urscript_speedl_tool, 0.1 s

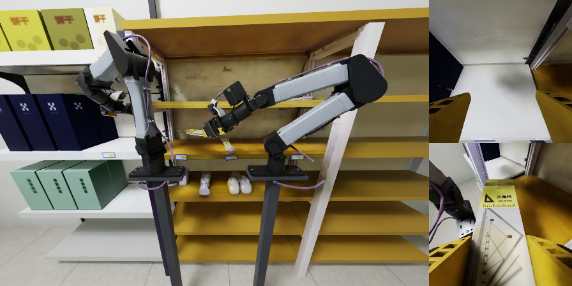R -21 126 541, -76 55 35, 48 10 87, 74. L -505 55 724, 1 56 83, 100 -1 0, 93. Camera 264, -1 31 95, 100 2 0

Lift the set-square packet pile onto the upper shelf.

speedl(in_tool([-0.036, 0.019, 0.009, -0.07, -0.11, 0.01]), a=5) # right
rq_move(166) # right
speedl(in_tool([0.000, 0.000, 0.000, 0.00, 0.00, 0.00]), a=5) # left
rq_move(0) # left
